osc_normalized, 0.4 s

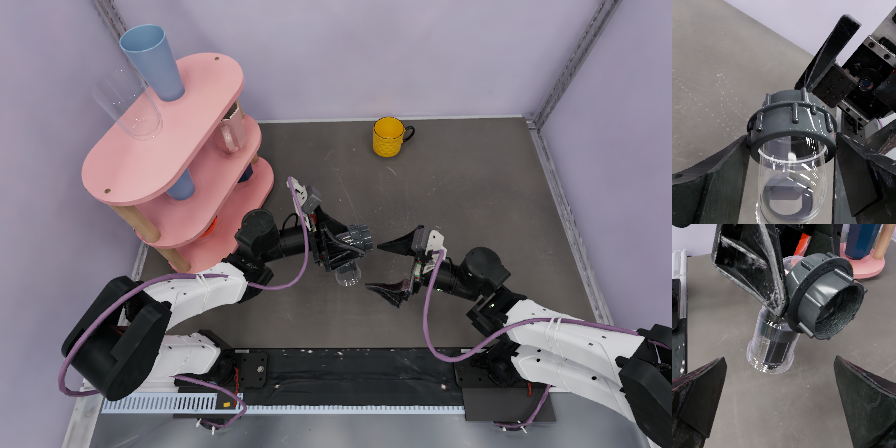R 179 -39 170, 32 95 0, 95 -32 -2, 88. L 225 9 192, 25 -97 -1, -85 -23 48, 68. Camera -107 21 854, 49 3 -87, 0 -100 -4

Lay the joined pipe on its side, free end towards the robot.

[0.108, 0.159, -0.103, -0.016, 0.014, -0.256, -1.00, 0.122, -0.003, 0.017, -0.050, 0.187, 0.284, 0.39]
